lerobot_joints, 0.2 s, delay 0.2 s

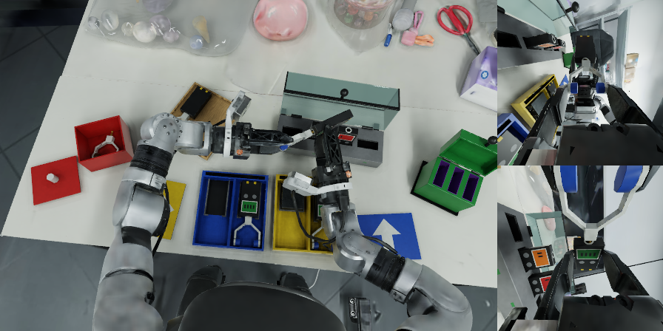R joints -46 -47 69 -14 -17 43 -39, 377 -82 143, 94 28 19, -17 -12 98, 40. L joints -64 30 -17 50 -86 76 -32, 343 -10 147, 13 -99 -11, -17 -14 98, 54. Camera 94 17 692, 34 5 -94, 15 -99 0
{"right_j1.pos": -45.5, "right_j2.pos": -46.6, "right_j3.pos": 68.8, "right_j4.pos": -14.2, "right_j5.pos": -17.3, "right_j6.pos": 43.4, "right_j7.pos": -38.6, "right_grip.pos": 47, "left_j1.pos": -64.5, "left_j2.pos": 30.2, "left_j3.pos": -17.3, "left_j4.pos": 50.1, "left_j5.pos": -86.5, "left_j6.pos": 75.8, "left_j7.pos": -32.1, "left_grip.pos": 63}

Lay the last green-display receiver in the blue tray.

{"right_j1.pos": -45.7, "right_j2.pos": -46.2, "right_j3.pos": 69.0, "right_j4.pos": -14.6, "right_j5.pos": -17.6, "right_j6.pos": 44.1, "right_j7.pos": -38.4, "right_grip.pos": 34, "left_j1.pos": -65.3, "left_j2.pos": 29.6, "left_j3.pos": -17.5, "left_j4.pos": 50.9, "left_j5.pos": -85.8, "left_j6.pos": 75.1, "left_j7.pos": -32.3, "left_grip.pos": 51}
